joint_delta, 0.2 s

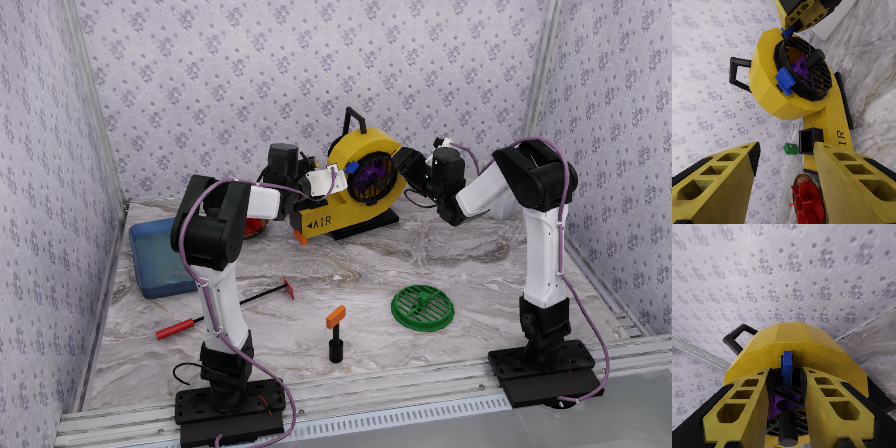R joints 20 104 49 55 2 52, 491 -132 222, 95 30 1, 19 -59 -78, 26. L joints -27 88 53 16 10 67, 419 79 228, 78 -54 -32, -48 -20 -85, 52. Camera -735 226 941, 80 -13 -58, -16 -99 0

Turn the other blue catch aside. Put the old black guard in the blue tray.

R500500500500501500501 L450523450644446584499
